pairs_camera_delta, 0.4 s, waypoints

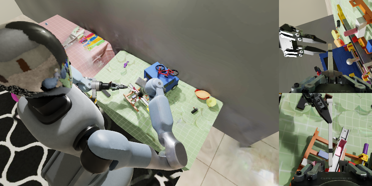R -8 -4 1156, -29 9 95, 51 -82 24, 27. L -92 -42 1181, 100 3 6, -7 24 97, 10. Camera 1122, 0 -55 -84

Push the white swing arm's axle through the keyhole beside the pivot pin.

R: position x=-9 y=+3 z=+22 rotation rx=-0.1 ry=-0.1 rz=+0.0 grip=+1 | L: rotation rx=-0.1 ry=+0.0 rz=+0.0 grip=-10
